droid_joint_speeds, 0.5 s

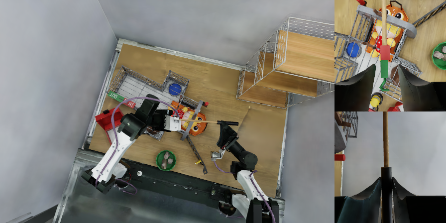R joints 11 81 22 70 -47 -90, 345 -140 230, 53 84 12, -18 -3 98, 18. L joints -21 85 92 -63 34 54, 300 118 257, 23 -69 -69, -97 -16 -17, 41. Camera 172 93 1117, 19 4 -98, 23 -97 0

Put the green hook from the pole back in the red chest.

[0.00, -0.01, 0.00, 0.00, 0.00, 0.00, 1.00, 0.00, -0.01, -0.10, 0.08, 0.00, 0.01, 0.51]
